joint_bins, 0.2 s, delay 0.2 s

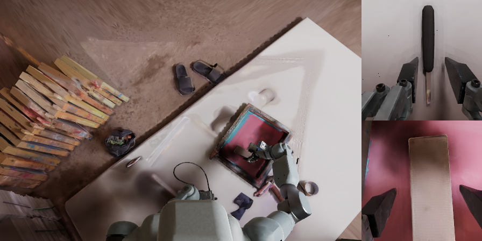R joints -36 51 -4 41 -3 2 -56, 481 -380 36, 22 40 -89, 88 -48 0, 77. L joints 72 -87 11 -84 55 34 54, 198 -119 17, 2 -36 -93, -100 -6 0, 32. Camera 53 22 1569, 39 1 -92, 0 -100 -1

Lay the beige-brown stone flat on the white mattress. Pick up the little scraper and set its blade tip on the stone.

128 128 128 129 128 128 128 191 128 128 128 129 128 127 127 80
